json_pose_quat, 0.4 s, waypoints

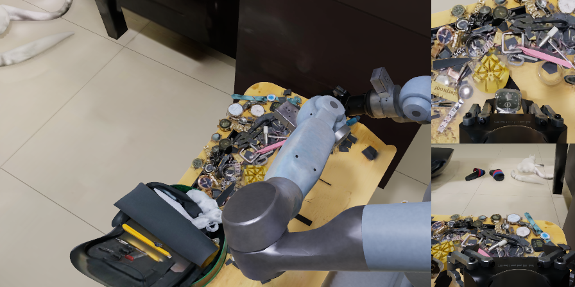R 423 -187 132, 81 16 -57, 17 -98 -4, 103. L 397 -22 69, 21 -4 -98, -24 -97 -1, 44. Camera 181 600 1149, 31 -46 -83, -83 -56 0
{"right": {"position": [0.423, -0.187, 0.132], "rotation": [0.058, -0.883, -0.066, -0.462], "gripper": 0.103}, "left": {"position": [0.397, -0.022, 0.069], "rotation": [0.009, 0.987, -0.118, 0.106], "gripper": 0.044}}

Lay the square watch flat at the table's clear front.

{"left": {"position": [0.269, -0.090, 0.058], "rotation": [0.021, 0.974, -0.203, 0.101], "gripper": 0.000}}
